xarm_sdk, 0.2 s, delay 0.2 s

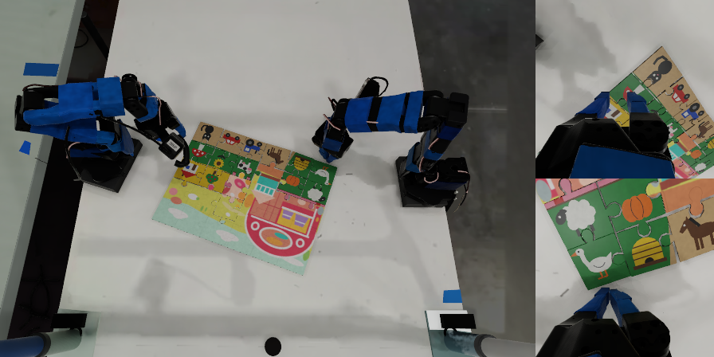R 48 -117 25, 0 0 -100, 59 81 0, 0. L 48 181 57, 7 -19 -98, 56 -81 20, 17. Camera -262 -18 636, 37 2 -93, 8 -100 1
right.set_servo_cartesian([47.7, -116.8, 24.9, 179.9, 0.1, 143.8])
right.set_gripper_position(0)
left.set_servo_cartesian([48.3, 181.4, 57.2, 168.6, 2.9, 34.1])
left.set_gripper_position(130)

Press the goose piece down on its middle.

right.set_servo_cartesian([22.0, -101.4, 21.2, 179.3, -0.1, 150.8])
left.set_gripper_position(129)
